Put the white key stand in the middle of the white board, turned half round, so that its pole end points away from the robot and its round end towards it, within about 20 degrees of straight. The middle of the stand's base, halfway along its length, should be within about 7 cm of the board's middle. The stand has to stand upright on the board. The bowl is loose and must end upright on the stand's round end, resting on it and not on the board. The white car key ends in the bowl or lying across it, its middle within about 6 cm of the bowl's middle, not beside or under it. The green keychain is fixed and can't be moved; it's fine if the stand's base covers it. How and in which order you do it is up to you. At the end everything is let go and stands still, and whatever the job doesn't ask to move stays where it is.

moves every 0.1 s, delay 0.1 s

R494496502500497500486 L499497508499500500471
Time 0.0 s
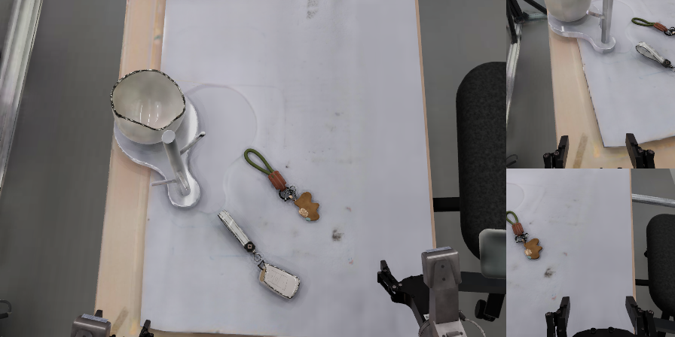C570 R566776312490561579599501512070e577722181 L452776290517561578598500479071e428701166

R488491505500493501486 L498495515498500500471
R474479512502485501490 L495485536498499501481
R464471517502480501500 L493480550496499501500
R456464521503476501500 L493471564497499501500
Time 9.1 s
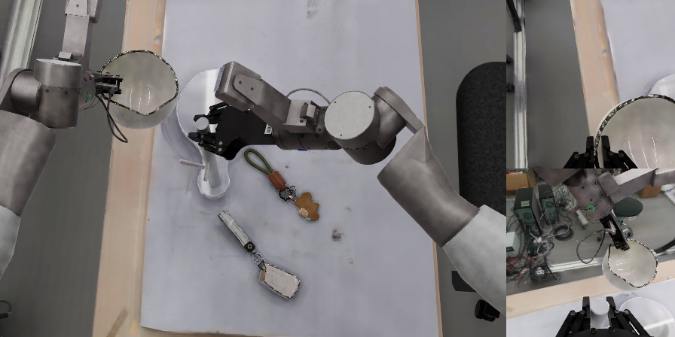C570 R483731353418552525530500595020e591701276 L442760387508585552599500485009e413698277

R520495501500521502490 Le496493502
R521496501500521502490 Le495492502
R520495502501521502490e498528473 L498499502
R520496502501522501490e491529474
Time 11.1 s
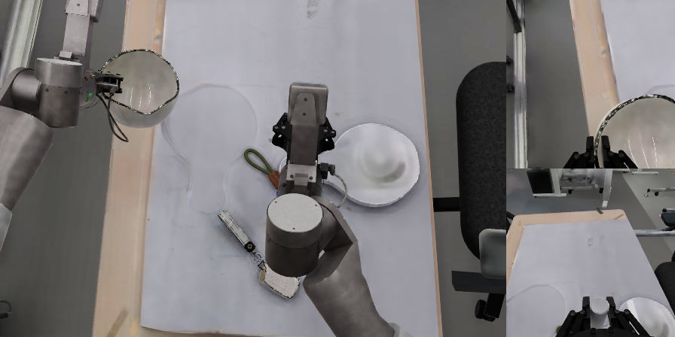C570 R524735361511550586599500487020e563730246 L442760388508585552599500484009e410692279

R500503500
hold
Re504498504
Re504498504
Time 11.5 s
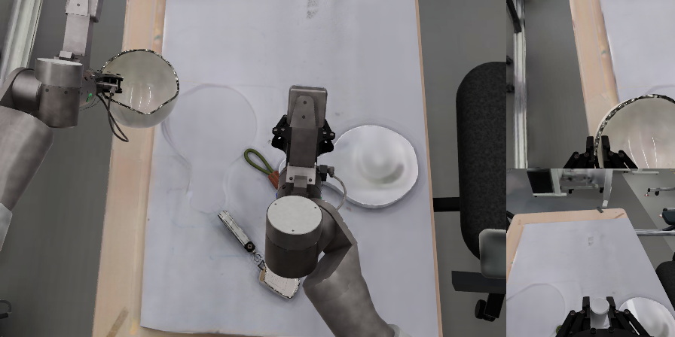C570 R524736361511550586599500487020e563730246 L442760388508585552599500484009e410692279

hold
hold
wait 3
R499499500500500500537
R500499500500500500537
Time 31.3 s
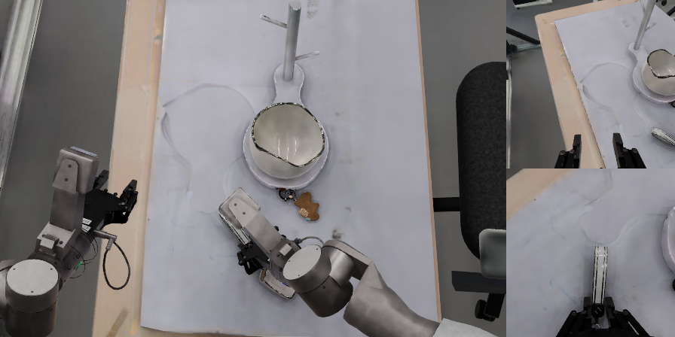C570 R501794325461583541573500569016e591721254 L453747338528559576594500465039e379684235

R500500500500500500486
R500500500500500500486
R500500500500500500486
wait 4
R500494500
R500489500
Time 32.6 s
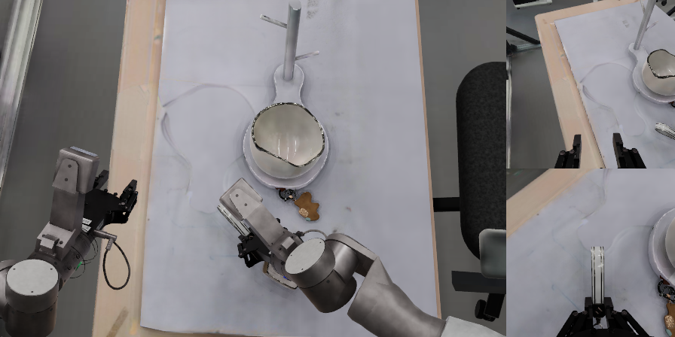C570 R501783328461581544574499567015e592720254 L453747338528559576594500465039e379684235

R511456542511509507490
R512457544512510507490
R512457547513510507490
R512460547512510508490
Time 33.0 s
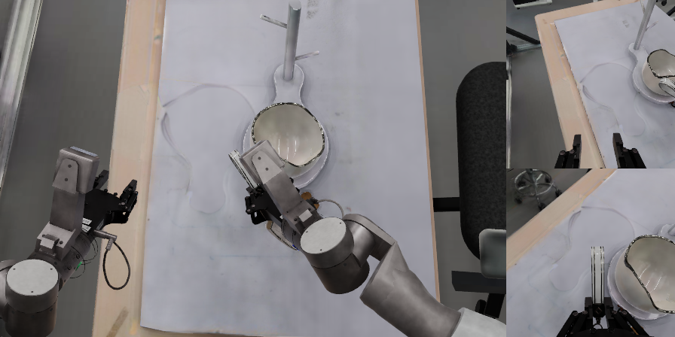C570 R505766344461568561582497556015e593719254 L453747338528559576594500465039e379684235

R514464551513512508490e490504501
R514468554514512508490e485506502
R513476551514512509490
R514481551514512509490
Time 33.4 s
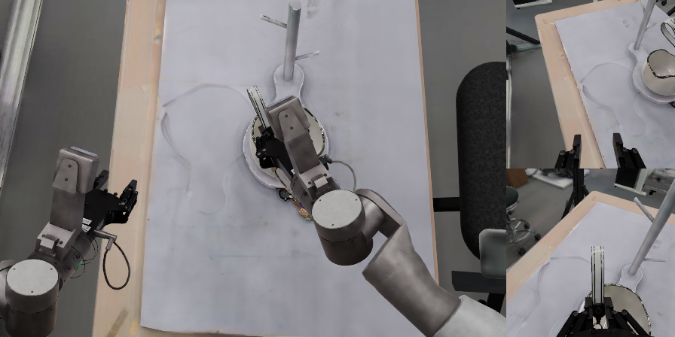C570 R511752365465550580591497542015e590720256 L453747338528559576594500465039e379684235

R511494541510510507490
R509505531507507505490
R505523517504504502490
R503534507
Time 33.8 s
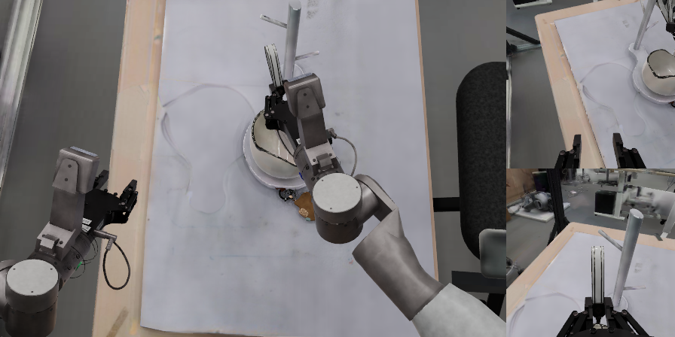C570 R515750380472534590595500530015e583721258 L453747338528559576594500465039e379684235

R499536500
R500533499
R500525499
R501520499
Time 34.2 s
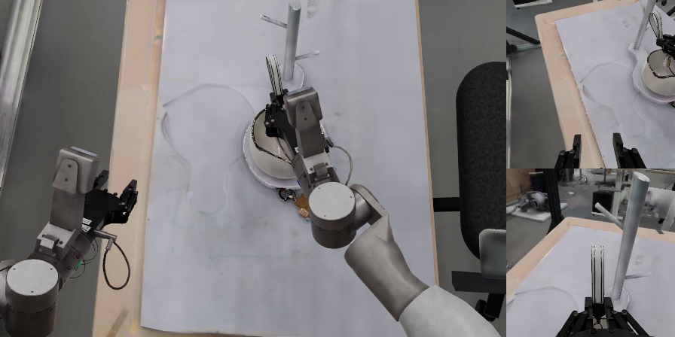C570 R515763381472534590596500529015e579722258 L453747338528559576594500465039e379684235

R500512499
R500509499e494503497
R499504500
hold
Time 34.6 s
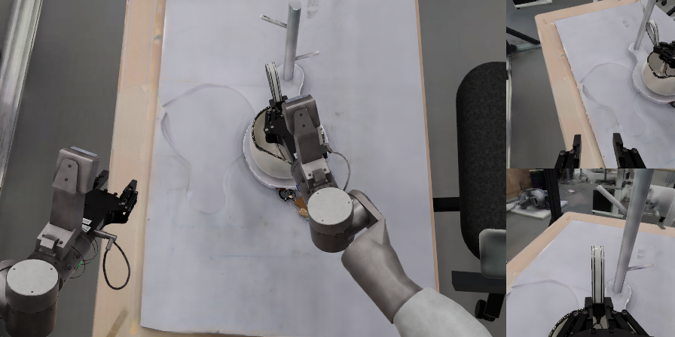C570 R515767381472534590595499530015e577723258 L453747338528559576594500465039e379684235

hold
hold
R501500500500500500522
R501500500500500500522
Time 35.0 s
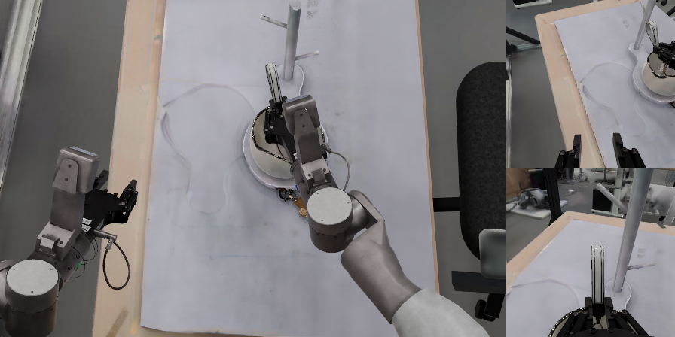C570 R515768381472534590596500529016e577723258 L453747338528559576594500465039e379684235

R501500500500500500518
hold
hold
hold
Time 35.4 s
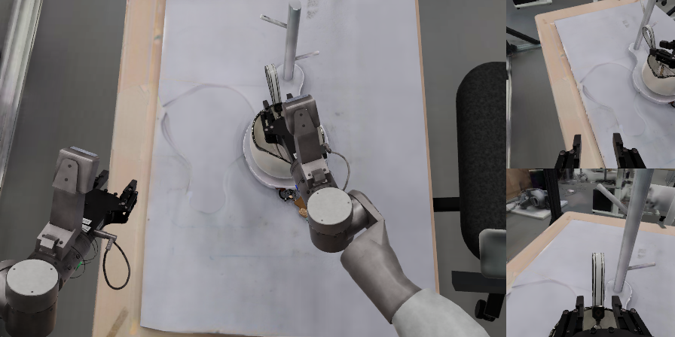C570 R515768381472534590596500530035e577723258 L453747338528559576594500465039e379684235

hold
R501500499
R501499498
R502494494
R504489489
R507481480
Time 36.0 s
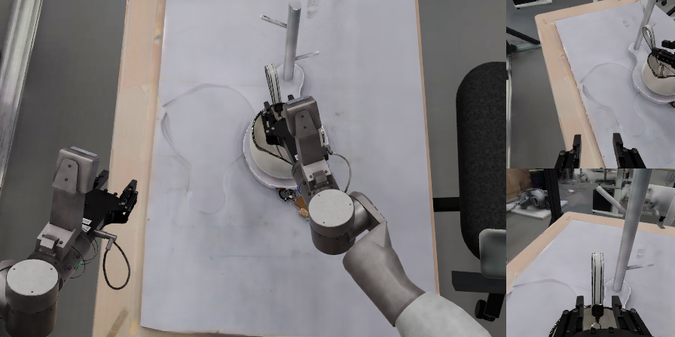C570 R515766379472534590596499530035e579724256 L453747338528559576594500465039e379684235

R509477473
R510474467
R511474462
R512476462
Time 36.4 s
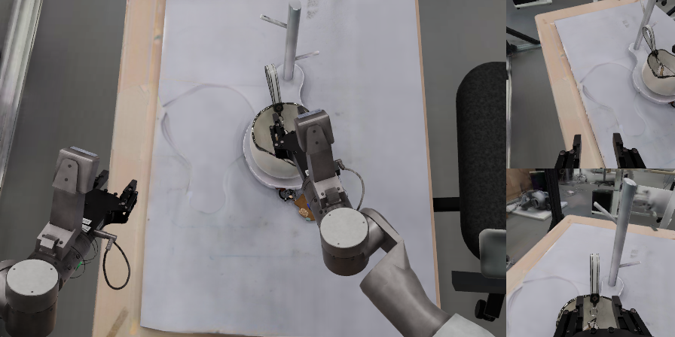C570 R519756368473534590596499529035e588724248 L453747338528559576594500465039e379684235

R511478463
R508484473e514501478
R505490482e507501484
R503497492
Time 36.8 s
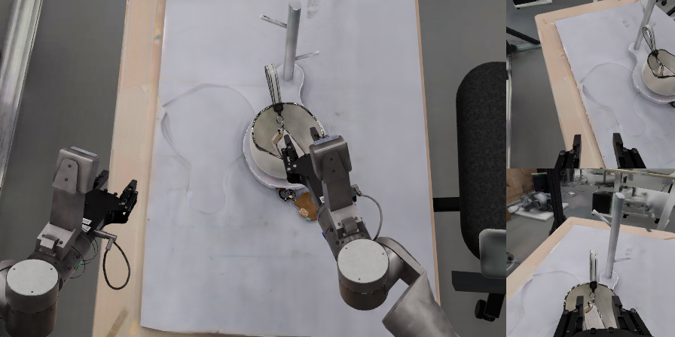C570 R523748356472534590595499530035e596724239 L453747338528559576594500465039e379684235

R501500498
R500500500
hold
hold
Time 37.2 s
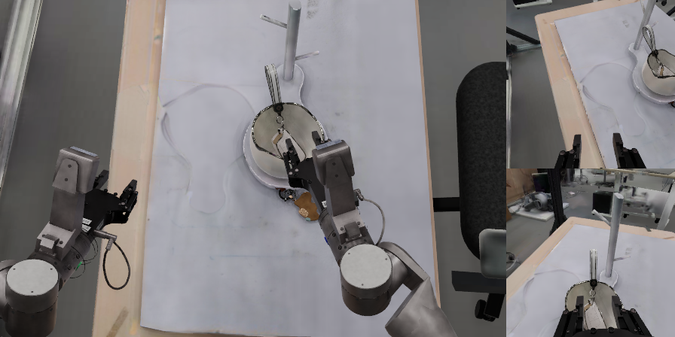C570 R523748355472534590595500530035e597724238 L453747338528559576594500465039e379684235

hold
hold
hold
hold
